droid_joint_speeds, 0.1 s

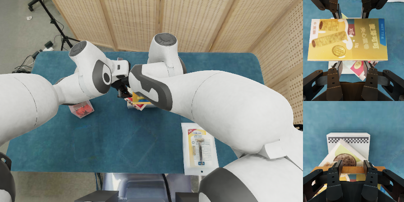R joints 11 24 9 -113 5 137 57, 571 -23 132, -4 12 -99, -100 -7 3, 42. L joints 13 19 -24 -124 -24 143 50, 560 87 135, 1 -38 -93, -100 -6 2, 43. Camera 223 -28 847, 37 1 -93, 2 -100 0

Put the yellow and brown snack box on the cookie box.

[0.00, 0.04, -0.01, 0.01, -0.02, 0.03, 0.00, 0.51, -0.02, 0.04, 0.00, 0.02, 0.02, 0.03, -0.02, 0.50]
